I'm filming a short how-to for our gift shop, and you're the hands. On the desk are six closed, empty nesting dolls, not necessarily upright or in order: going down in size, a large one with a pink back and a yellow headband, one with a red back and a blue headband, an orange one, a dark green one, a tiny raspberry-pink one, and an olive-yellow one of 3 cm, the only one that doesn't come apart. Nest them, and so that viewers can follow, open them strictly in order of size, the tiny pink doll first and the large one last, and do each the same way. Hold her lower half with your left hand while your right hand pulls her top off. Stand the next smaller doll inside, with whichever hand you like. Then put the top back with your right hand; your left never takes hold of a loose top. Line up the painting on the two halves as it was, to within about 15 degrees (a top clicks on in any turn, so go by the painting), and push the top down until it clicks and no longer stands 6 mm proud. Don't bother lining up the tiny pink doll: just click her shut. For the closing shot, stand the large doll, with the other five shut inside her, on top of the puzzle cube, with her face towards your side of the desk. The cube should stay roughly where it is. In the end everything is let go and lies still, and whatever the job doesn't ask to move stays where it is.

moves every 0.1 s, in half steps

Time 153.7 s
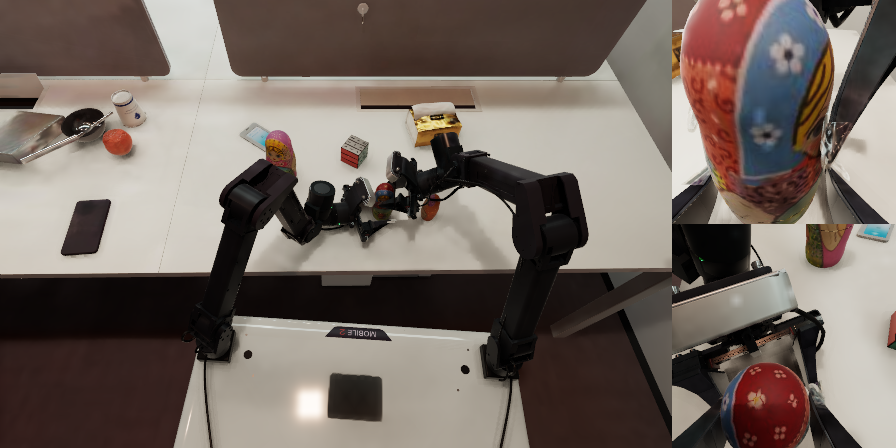C559 R530697387419559507513506599048 L534711387594521527528500404078

R490476510512496505490 L506502502
R488476511512496505490
R488478511512496505490
R490478510512496505490
R491476512512496505490
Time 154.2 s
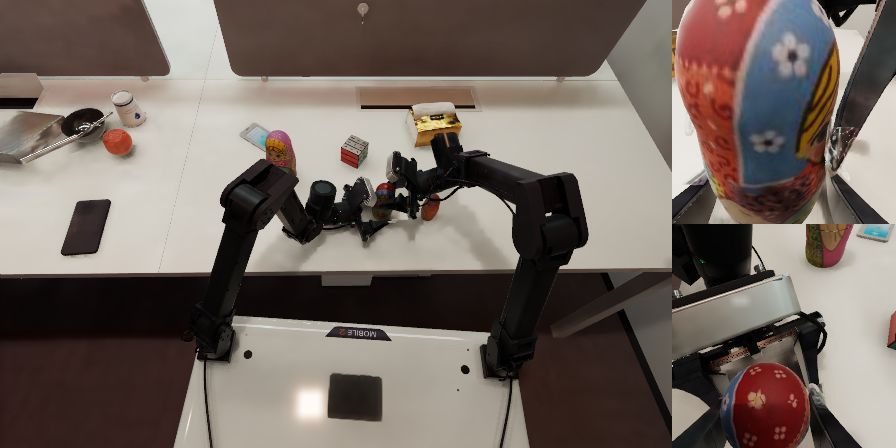C559 R530697387419559507513506599048 L534711388594522527528500404078

R488478511512496505490
R488476511512496505490
R490476510512496505490
R490478510512496505490
R488478511512496505490
R488476511512496505490
R490476510512496505490
R490476510512496505490 L500498498
R488478511512496505490 L500498496
R488478511512496505490 L500498494
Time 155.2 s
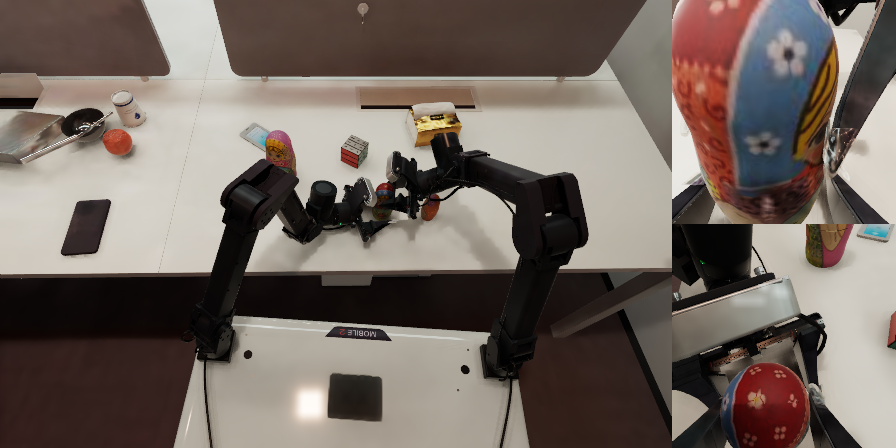C559 R530697387419559507513506599048 L535711387594522527528499404078

R490476510512496505490 L500498494
R490476510512496505490 L498496496
R488478511512496505490 L498494498
R488478511512496505490 L498492500
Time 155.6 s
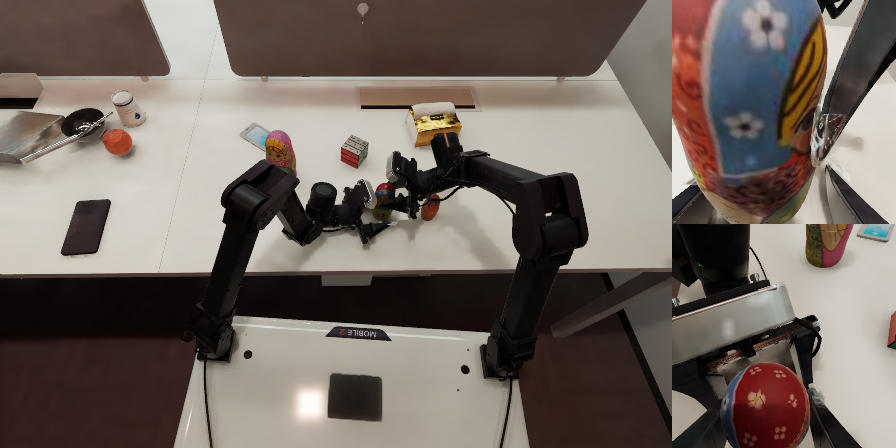C559 R530697387419559507513506599048 L534712386594523526528499404078

R490476510512496505490 L500490502
R491476512512496505490 L500490502
R488478511512496505490 L500492502
R488478511512496505490 L500492502
R491476512512496505490 L500492502
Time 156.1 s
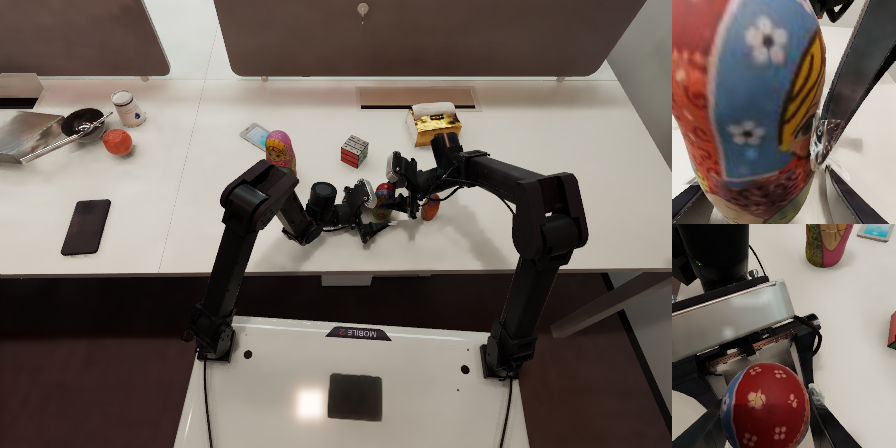C559 R530697387419559507513506599048 L534712386594522527528499404078

R491476512512496505490 L500494502
R488478511512496505490
R488478511512496505490
R488476511512496505490
R491476512512496505490
R491478512512496505490
R488478511512496505490
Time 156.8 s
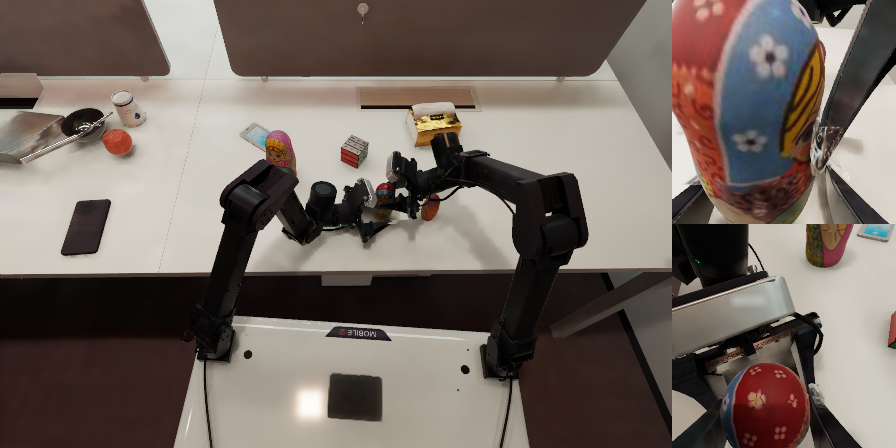C559 R530697387419559507513507599048 L534711386594522527528499404078

R488476511512496505490 L500500500500500500461
R489476513512496505490 L500500500500500500461
R491478512512496505490 L500500500500500500474
R491478512514496505490 L502500494498502500489
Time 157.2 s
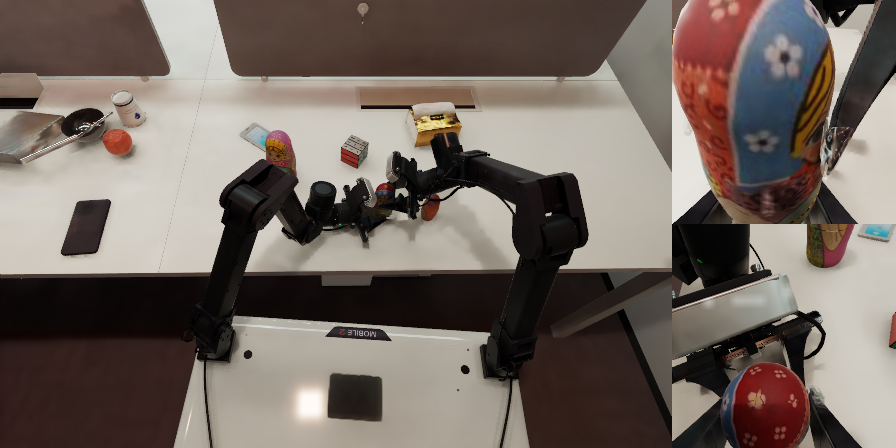C559 R530697386419559506513507599048 L534711387593522528529500404050

R489478513514496505490 L502500494498502500490
R489478513514496505490 L502500496498502500490
R491478512514496505490 L502502496
R491478512514496505490 L502502496
R489478513512496505490 L502500496
R489478513512496505490 L502500496
R491478512512496505490 L502500496
R491478512512496505490 L502500496
R489478513512496505490 L502500496
R489476513512496505490 L502500496
R489476513512496505490 L502500496
R489478513514496505490 L502502496
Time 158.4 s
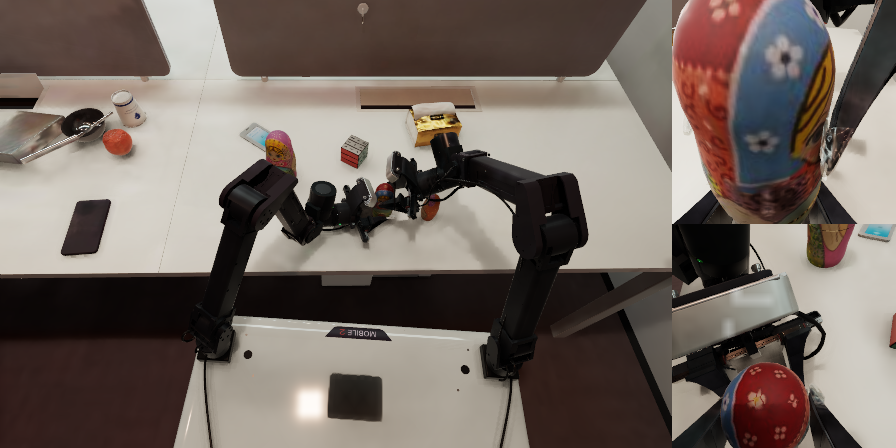C559 R530697386419559506513507599048 L534711387593522528529499404049

R489478513514496505490
R491478512514496505490
R491478514514496505490
R489478513514496505490
R489472513514496505490 L502504498
R491468512514496505490 L502506498
R491456512514496505490 L502504498
R490444510514496505490 L502504498
R489428513516496507490 L500506500
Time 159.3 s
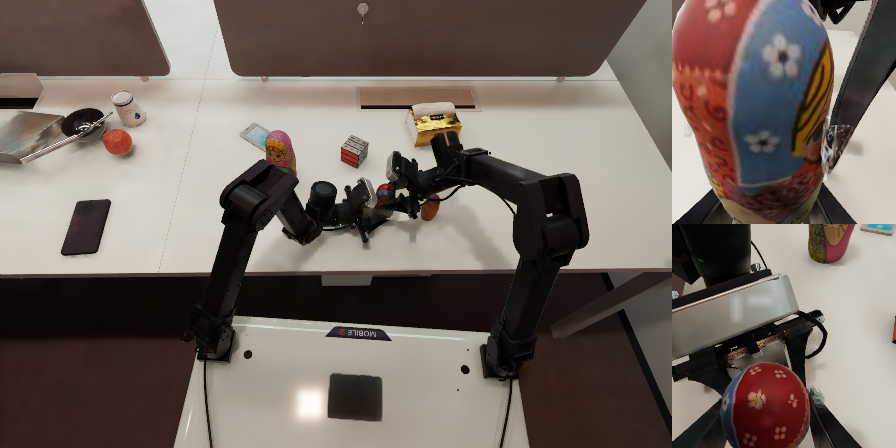C559 R531697385420560505513509599048 L535710386594521526527499404049

R487412513518494509490 L496508504
R495402520519494511490 L494512504
R505394526519494515490 L490518502496496506490
R540406548519494515490 L490524502496494508490
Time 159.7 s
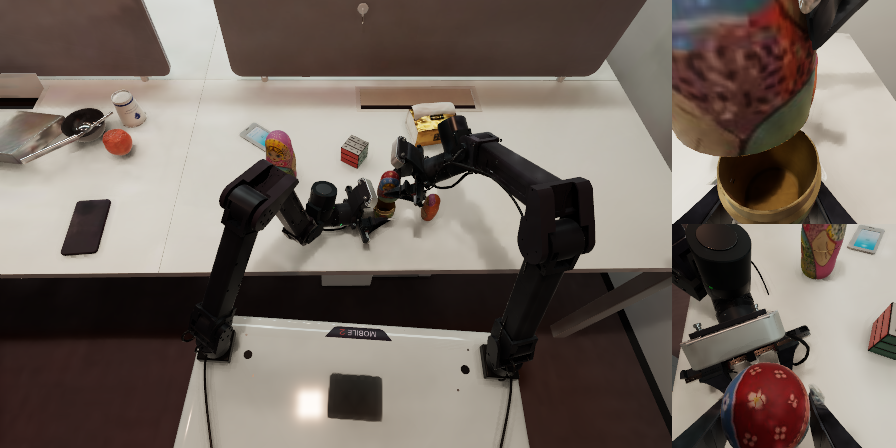C559 R532687388421561507514507599048 L535710385595521525526498403049

R571438559513494511490 L492508510500494504490
R598458571510494510490 L494506510502494502490
R606460575510492508490 L495506512502494502490
R589458566512492509490 L495504512502494502490
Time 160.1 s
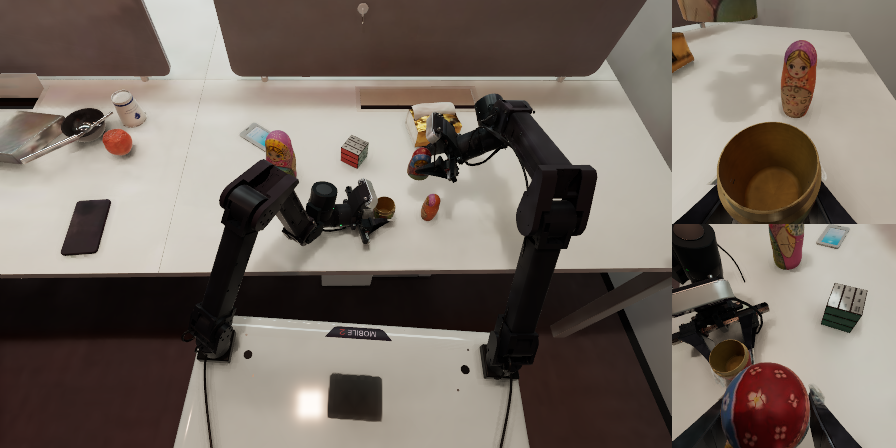C559 R554682402420560508515507599048 L535710385595521524525498403049

R573460555512492509490 L493504512502494502490
R544464538514492509490 L493504512502494502490
R525466527514492509490 L495506512502494502490
R505468516514494507490 L495506512502494502490
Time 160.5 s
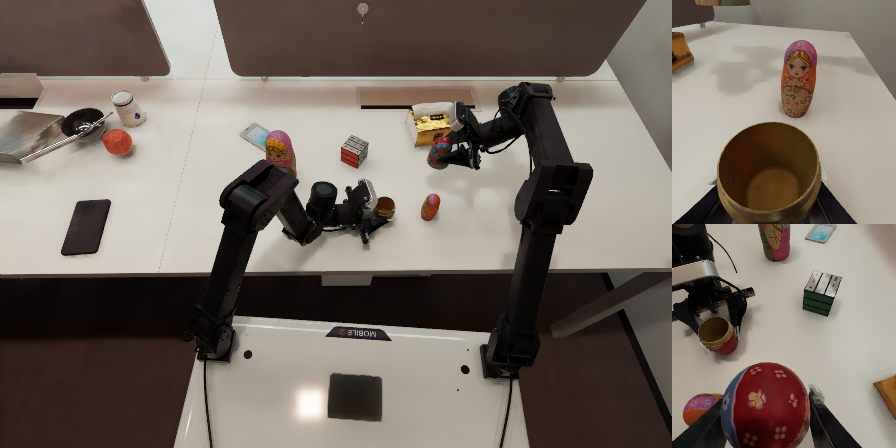C559 R565680408420559506513507599048 L535710385595521524525498403049

R492470510512496507490 L493504512502494502490
R488472511514496507490 L493504512502494502490
R489472513514496507490 L493506512502494502490
R488474511514498507490 L493506512502494502490
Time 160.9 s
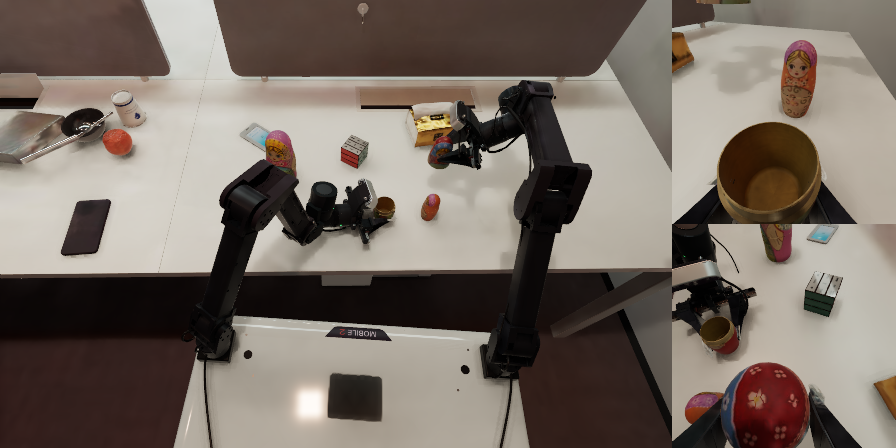C559 R565680408419559505512508599048 L535710385595521524525498403049

R488472511514498507490 L495504512502494502490
R488470511514498507490 L495504512502494502490
R489466513516498507490 L495506512502494502490
R489466513516498507490 L493506512502494502490
R489466513516498507490 L493504512502494502490
R488466511516498507490 L495504512502494502490
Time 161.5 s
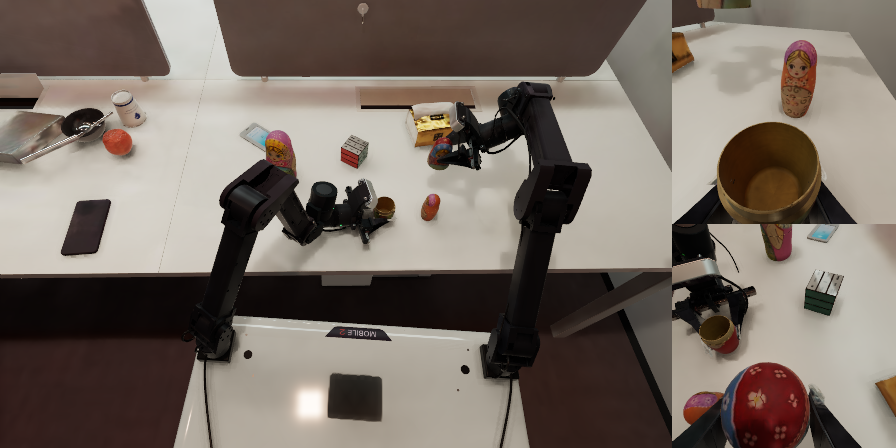C559 R565681408419559505512507599048 L535710385595521524525498403049

R488466511516498507490 L495506512502494502490
R490472508512498505490 L493506512502494502490
R492480506508498506490 L493504512502494502490
R492480506508498506490 L495504512502494502490
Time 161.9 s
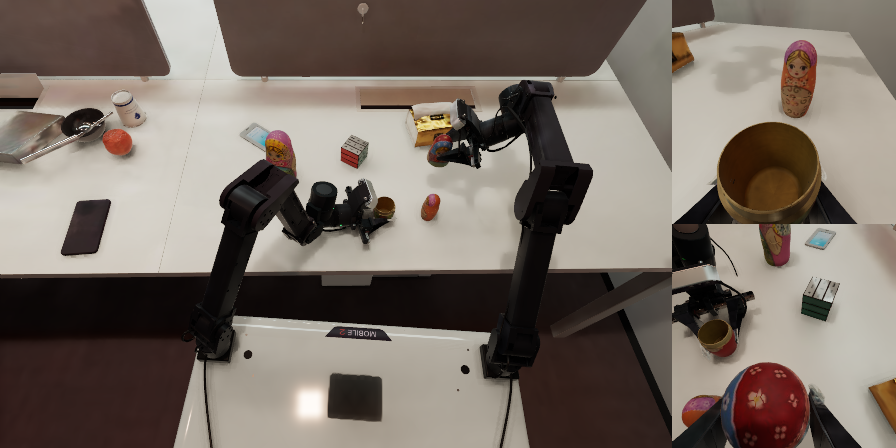C559 R564679409419558507512505599048 L535710385595521524525498403049

R492482506508498506490 L495506512502494502490
R494484506508498506490 L495506512502494502490
R492484506508498506490 L493504512502494502490
R492484506508498504490 L495504512502494502490
R494484508508498504490 L495506512502494502490
R494484508508498504490 L495504512502494502490
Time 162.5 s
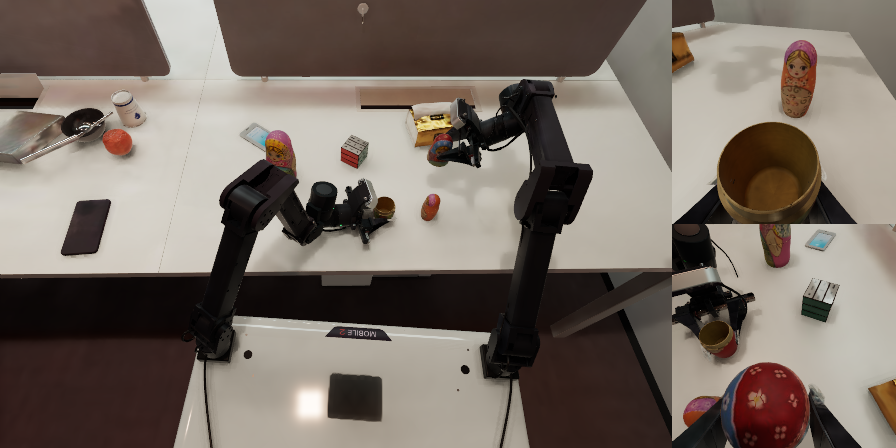C559 R564678409419558507512505599048 L535710385595521524525498403049

R494486506508498504490 L495504512502494502490
R494488506508498504490 L493506512502494502490
R494488506508498504490 L495504512502494502490
R494488506508498504490 L493504512502494502490
R494488506508498504490 L493506512502494502490
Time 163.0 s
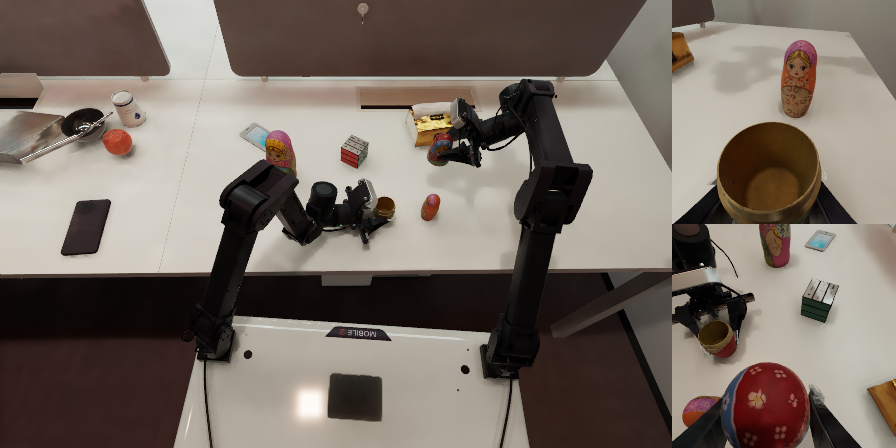C559 R564678409418557507511504599048 L535710385595521524525498403049

R494488504506498504490 L495506512502494502490
R496490504506498504490 L495504512502494502490
R498492502 L495504512502494502490
R498494502 L495506512502494502490
